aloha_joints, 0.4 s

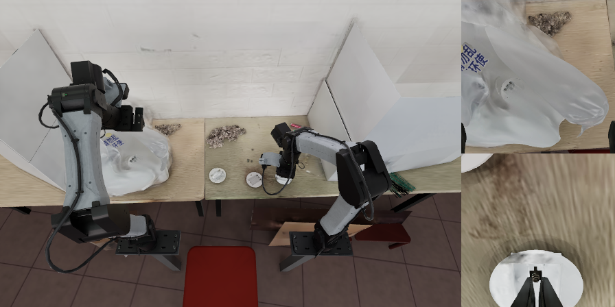R joints 24 96 58 -52 1 -53, 255 -188 28, 0 -1 -100, 97 -23 0, 6. L joints 12 76 98 -83 6 10, 274 341 306, 49 0 -87, 1 -100 1, 98. Camera -186 41 867, 54 -2 -84, 0 -100 3
[0.217, 1.331, 1.714, -1.454, 0.109, 0.180, 1.00, 0.423, 1.684, 1.016, -0.907, 0.010, -0.919, 0.07]

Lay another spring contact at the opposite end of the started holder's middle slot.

[0.217, 1.331, 1.714, -1.454, 0.109, 0.180, 1.00, 0.425, 1.673, 1.007, -0.899, 0.011, -0.910, 0.22]
